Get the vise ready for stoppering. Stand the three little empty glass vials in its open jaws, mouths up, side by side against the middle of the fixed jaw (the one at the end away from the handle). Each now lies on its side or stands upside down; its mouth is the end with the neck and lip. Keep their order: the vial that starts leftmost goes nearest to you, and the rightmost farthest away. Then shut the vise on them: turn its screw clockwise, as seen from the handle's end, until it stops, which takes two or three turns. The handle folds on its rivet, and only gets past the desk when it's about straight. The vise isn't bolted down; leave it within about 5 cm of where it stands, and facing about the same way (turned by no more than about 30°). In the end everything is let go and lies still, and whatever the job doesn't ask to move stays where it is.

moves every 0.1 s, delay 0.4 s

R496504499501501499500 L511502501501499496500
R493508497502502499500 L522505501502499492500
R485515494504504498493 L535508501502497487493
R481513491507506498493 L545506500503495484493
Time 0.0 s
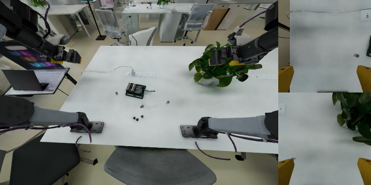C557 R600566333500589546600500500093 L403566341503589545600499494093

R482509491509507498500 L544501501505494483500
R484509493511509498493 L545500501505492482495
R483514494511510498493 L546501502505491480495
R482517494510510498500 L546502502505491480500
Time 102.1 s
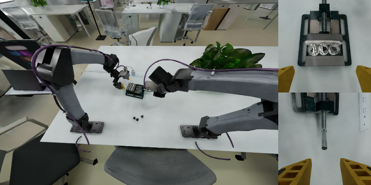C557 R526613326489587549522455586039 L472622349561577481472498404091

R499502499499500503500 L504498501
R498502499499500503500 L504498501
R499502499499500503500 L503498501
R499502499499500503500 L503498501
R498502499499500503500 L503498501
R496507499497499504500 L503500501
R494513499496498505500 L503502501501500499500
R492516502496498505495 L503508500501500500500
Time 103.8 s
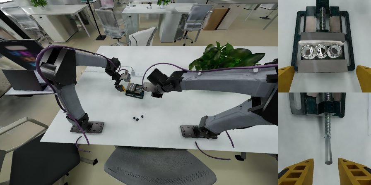C557 R524621329487588545522458588032 L474628348562576480472498404091

R496506502500499504500 L502508502
R497502502500499503500 L502506501
R499499502501500502500 L502505500
R500496502 L501503501500500500500
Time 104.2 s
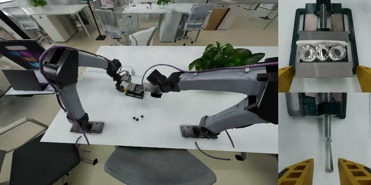C557 R523623330487588545522458588032 L475631348562576481472499404091

R500497502 L500503501
R500497502 L500502501
R500497501
R500497501
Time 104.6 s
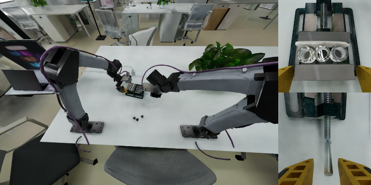C557 R523624331486588546522458588032 L475632348562576481472499404091

R500497501
R500496501
R500497502
R500497501
R500497501
R500497501
R500497501
R500497501
R500497501
R499497501
R499497500
R498497499
R498497498
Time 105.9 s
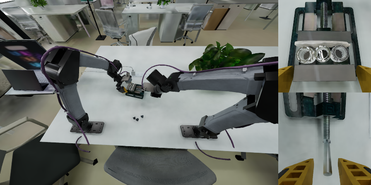C557 R523624331487588546523458588032 L475632348562576481472499404091

R499497498
R499494497502500502500
R500490496502500502500
R500493497
R499495499501500501500
R499498499
R499498499
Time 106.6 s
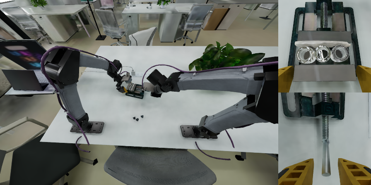C557 R524624331486588546523457588032 L475632348562576481472499404091

R498498498
R498498498
R498498498
R499498499
R499498499
R499498499
R499498499
R499498499
R499498499
R499498499
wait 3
R500499500500500500495 L500500500501500500495
R500499500500500500495 L500500500501500500495
R500499500500500500495 L500500500500500500495
R500499500500500500495 L500500500500500501495
R500499500500500500495 L499500500500500501495
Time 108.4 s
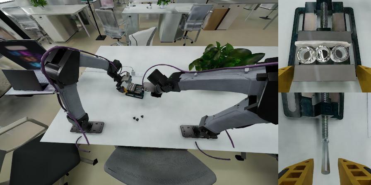C557 R523623331486587547523457587030 L475632348562576481472499404090

R500499500500500500495 L499500500500500501495
R500498500501500500495 L499500500500500501495
R500499500500500500495 L499500500500500501495
R500499500500500500495 L500500500500500501495
